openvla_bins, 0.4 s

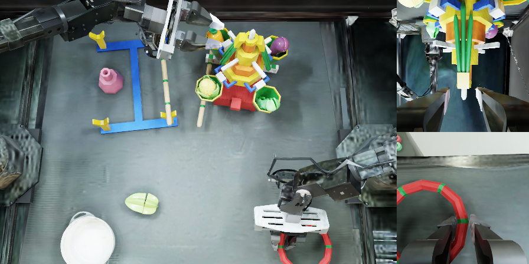R 186 257 812, -3 71 70, -100 -6 2, 16. L 39 -196 726, 95 22 23, 15 -95 28, 33. Camera 908, 0 -26 -97

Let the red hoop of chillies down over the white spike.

111 100 112 124 137 154 0 94 131 143 130 120 130 167
